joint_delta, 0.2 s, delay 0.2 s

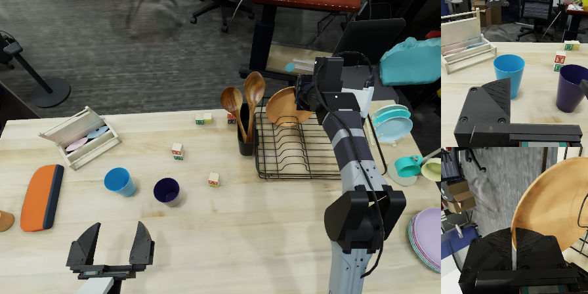R joints -3 139 135 -36 0 90, 668 -286 173, 77 -4 -64, -64 4 -77, 4. L joints -2 -1 0 -3 0 -1, 263 239 176, 100 -3 -3, -3 -100 1, 93. Camera 147 -1 777, 47 -3 -88, -6 -100 0

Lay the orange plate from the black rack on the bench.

R500497494506503497496
